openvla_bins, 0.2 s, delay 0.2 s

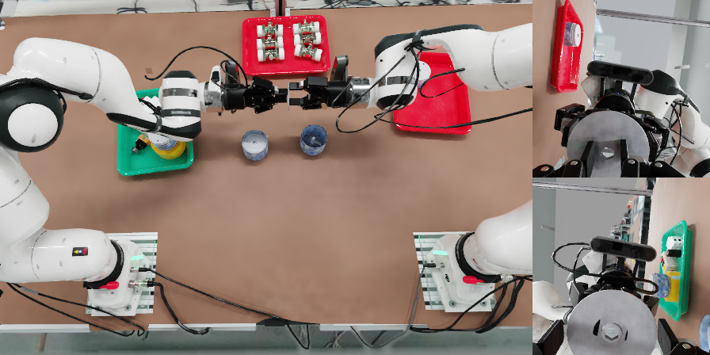R 63 -241 930, -100 0 3, 3 24 97, 89. L 51 -238 931, 100 -2 -2, -3 -42 -91, 29. Camera 1051, -3 -31 -95

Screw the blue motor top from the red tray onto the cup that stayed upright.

160 119 138 129 151 120 255 143 145 142 128 76 145 52
